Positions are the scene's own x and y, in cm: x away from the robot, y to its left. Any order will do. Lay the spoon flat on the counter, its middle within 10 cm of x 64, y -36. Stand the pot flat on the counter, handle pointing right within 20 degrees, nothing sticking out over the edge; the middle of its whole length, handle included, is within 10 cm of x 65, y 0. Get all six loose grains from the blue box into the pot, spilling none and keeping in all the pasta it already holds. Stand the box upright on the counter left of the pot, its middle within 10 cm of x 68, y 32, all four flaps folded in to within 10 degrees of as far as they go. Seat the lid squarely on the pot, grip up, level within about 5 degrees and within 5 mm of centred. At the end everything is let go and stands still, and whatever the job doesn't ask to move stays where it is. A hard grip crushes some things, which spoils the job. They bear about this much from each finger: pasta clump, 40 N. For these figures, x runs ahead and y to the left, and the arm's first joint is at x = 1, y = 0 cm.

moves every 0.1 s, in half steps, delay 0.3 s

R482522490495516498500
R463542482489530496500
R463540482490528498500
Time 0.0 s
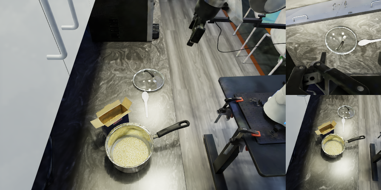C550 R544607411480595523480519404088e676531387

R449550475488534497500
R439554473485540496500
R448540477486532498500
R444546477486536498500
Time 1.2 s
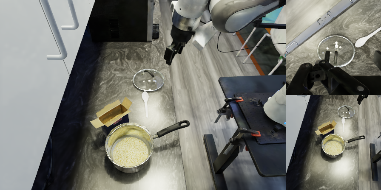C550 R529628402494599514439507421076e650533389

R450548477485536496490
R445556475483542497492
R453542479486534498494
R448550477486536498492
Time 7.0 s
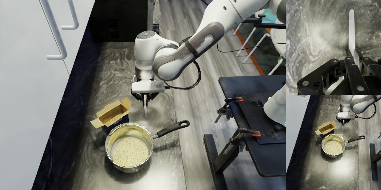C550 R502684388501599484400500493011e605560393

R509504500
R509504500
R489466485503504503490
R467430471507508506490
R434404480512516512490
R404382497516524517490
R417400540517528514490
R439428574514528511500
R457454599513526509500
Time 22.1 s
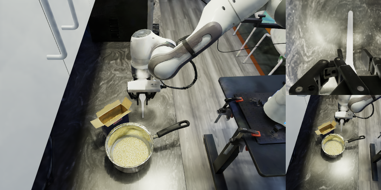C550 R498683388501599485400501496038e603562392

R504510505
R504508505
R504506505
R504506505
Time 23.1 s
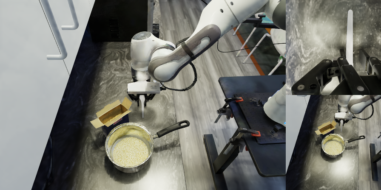C550 R498685388501599485400500496030e603563392

R511506504501500497477
R512504501501500497486
R512504501501500497490
R512504501501500497490
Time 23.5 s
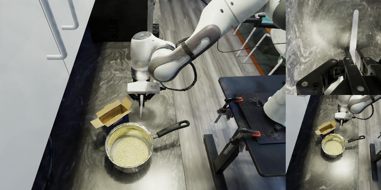C550 R498685388500599486400500497011e603563392

R512504501499500498490
R512504501
R512504501
R512504501
R512504501
R512504501
R512504501
R512504501
R512504501
R512504501
R512504501
R512504501
R512504501
R479468503500506496490
R449430503500512496490
R427422522498516496490
R412424538499518498490
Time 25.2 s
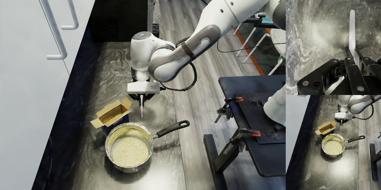C550 R498684388500599486400500497011e602563392

R412442553499520498490
R431468542497516499490
R447482553497516499490
R459486565495518498490
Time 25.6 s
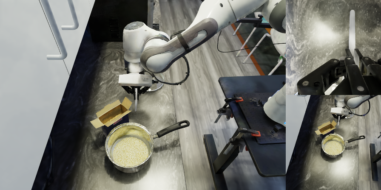C550 R490675392501599487400502505011e601565392

R464482580495520498490
R470478564494516501490
R478480567494518501490
R487482568494520501490
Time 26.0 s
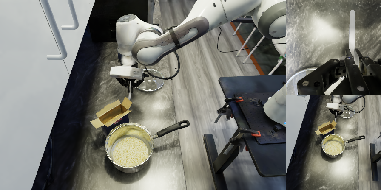C550 R484673401501599489401502514011e598570394

R490482575492522501490
R491482559492518501490
R497484561492518501490
R501486565492520501490
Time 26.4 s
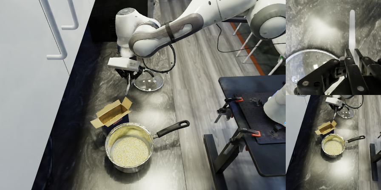C550 R483673414500599490403502523011e596573398

R504488573492524501490
R502488558490520502490
R506490561491520504490
R507492565493522503490
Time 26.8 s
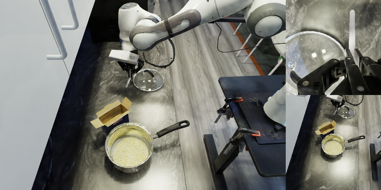C550 R484673426499600490405502533011e597574402

R511494572494526505490
R506494557494520505490
R509498558492522506490
R513502562493524508490
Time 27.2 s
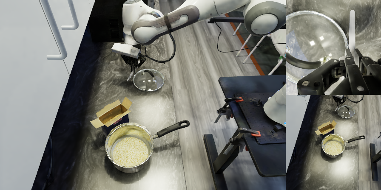C550 R487674437498599490410503543011e597574406

R515506568494526507490
R512504556494522507490
R511510543494518507490
R505512531494514507490
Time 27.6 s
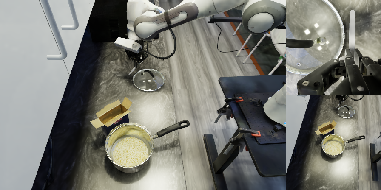C550 R490675448497599490415502552011e598575409

R504514523494512507490
R502512519494510507490
R500508515494508507490
R499504512494508507490
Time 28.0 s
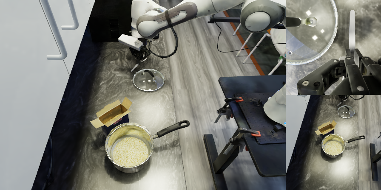C550 R493679457496599491420502560011e599575412

R496500511493506508490
R495500509493506508490
R495500509494506507490
R495500509494506507490
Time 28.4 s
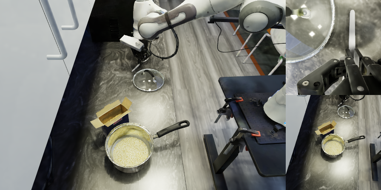C550 R495682460495599491422502562011e599577413

R494496505494504507490
R494492501494504507490
R493490499494502507490
R492490497494502507490
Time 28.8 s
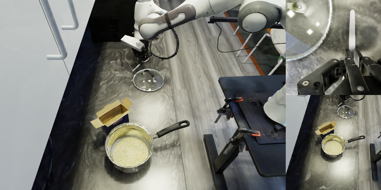C550 R496684462495599491423502564011e599577414

R492490497494502507490
R492490497494502507490
R494490496495500504490
R496492495
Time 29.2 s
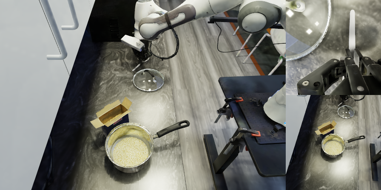C550 R495684462494599491424501564011e599577414

R498492495
R498492495
R498492496
R499492498
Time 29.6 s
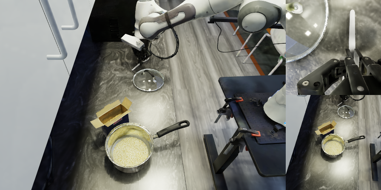C550 R495684462492599490425501566011e599577415

R502496499
hold
hold
R504502498
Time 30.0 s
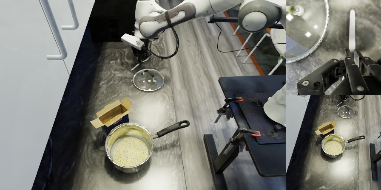C550 R494683462491599489424501565011e599577415

R504502498
R504502498
R504502498
R504500498
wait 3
R502504499
R500508500
R500510500
R500510500
R498508501
R496506502
R495504502501500502514
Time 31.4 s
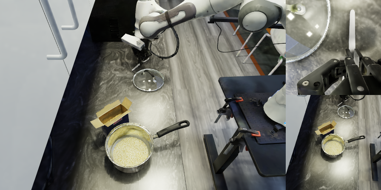C550 R495683461492599488424502565011e599577415

R495504502501500502512
R495504502501500502512
R495504502
R495478502
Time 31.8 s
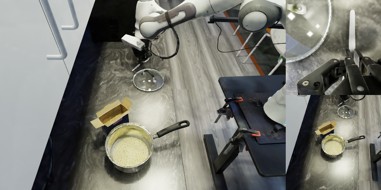C550 R495684461492599488424502565015e599577415

R495454504
R496426471496502506500
R499408439490504511500
R506414412485506511500
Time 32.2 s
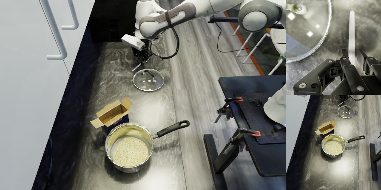C550 R495683461492599488424502565023e599576415

R516430399485506511500
R519448401487506510500
R520462403490508511509
R520468403490508511509
